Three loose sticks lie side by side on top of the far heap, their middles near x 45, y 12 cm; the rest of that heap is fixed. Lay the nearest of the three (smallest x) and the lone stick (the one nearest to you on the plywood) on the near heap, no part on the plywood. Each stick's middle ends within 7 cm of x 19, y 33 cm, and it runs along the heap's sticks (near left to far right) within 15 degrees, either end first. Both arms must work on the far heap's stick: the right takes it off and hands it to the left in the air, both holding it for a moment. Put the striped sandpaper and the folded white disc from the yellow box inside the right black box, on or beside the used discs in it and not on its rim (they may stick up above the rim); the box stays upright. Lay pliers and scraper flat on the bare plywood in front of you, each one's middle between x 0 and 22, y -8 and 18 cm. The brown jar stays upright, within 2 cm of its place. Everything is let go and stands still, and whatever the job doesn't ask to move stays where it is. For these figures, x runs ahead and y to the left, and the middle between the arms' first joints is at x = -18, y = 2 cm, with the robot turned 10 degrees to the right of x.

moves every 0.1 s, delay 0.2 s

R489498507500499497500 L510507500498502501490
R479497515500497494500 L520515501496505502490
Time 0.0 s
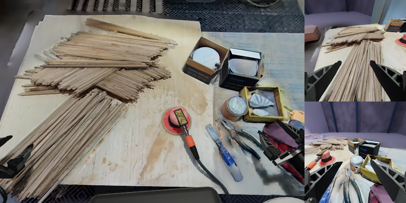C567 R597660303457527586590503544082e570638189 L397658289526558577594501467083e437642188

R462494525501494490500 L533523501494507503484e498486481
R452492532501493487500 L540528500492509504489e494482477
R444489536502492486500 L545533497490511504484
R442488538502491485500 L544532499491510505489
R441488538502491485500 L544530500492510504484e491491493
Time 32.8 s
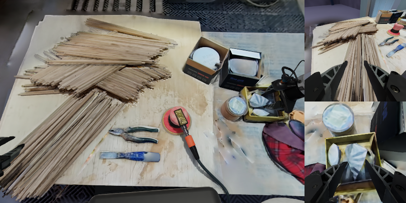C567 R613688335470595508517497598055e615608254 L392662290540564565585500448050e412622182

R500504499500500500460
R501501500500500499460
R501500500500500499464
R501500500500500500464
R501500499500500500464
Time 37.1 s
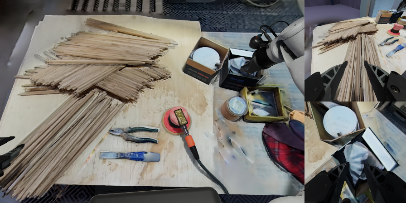C567 R591672365482595525574497567038e608609269 L392662290540564565585500448050e412622182

R501500500
hold
hold
hold
hold
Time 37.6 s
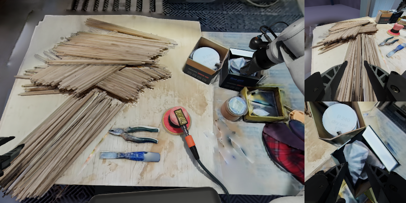C567 R592672365482595525574497567044e609608268 L392662290540564565585500448050e412622182

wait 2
R500487500
R500473500
R503467489501498501500
R505470476502495502500
R512484456503492504500
R514497441504490506500
R521510434503490505500
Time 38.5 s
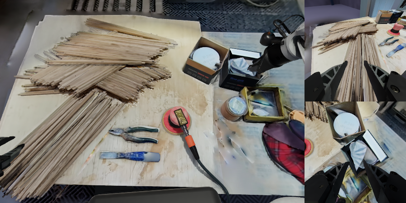C567 R594660357477594526571498571044e614601262 L392662290540564565585500448050e412622182

R522517434502488505500
R526528440501489504495
R530535445500491503495
R523530458500494503493
R518521472500496502494
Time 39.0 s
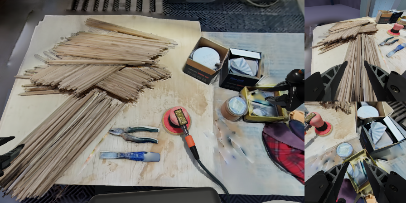C567 R606667326459587526553499585042e623577238 L392662290540564565585500448050e412622182

R508511486
R503505495
hold
hold
R501502501499496500500
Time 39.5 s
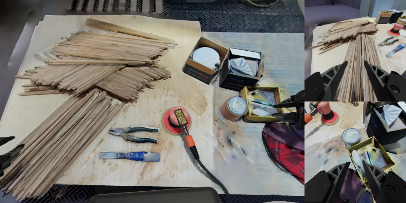C567 R611672319457587525550500587039e622576238 L392662290540564565585500448050e412622182

R501503502498492499500
R502504506499486497500
R503504508499481496500
R502504511499479497500
R502504513499478497500
R502504514499478497500
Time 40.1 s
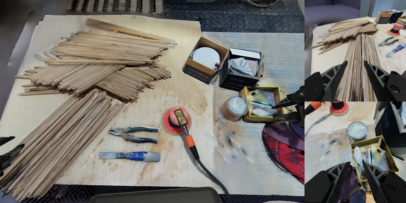C567 R613676319458591507521503598039e622588243 L392662290540564565585500448050e412622182

R502503514499478497500
R502502513500480497500
R503503510499481496500
R503503506498486497500
R502502505498490498500
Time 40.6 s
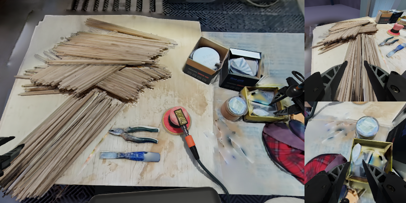C567 R615679323466593489481505598039e617600256 L392662290540564565585500448050e412622182

R500506502499495498500
R497511501
R496514499
R496515499
R497515500
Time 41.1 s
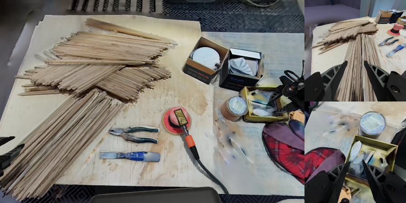C567 R615682325469594485473507596039e615598262 L392662290540564565585500448050e412622182

R497515501
R496510506
R494505511e494498514
R494501513e494496515
R496499512
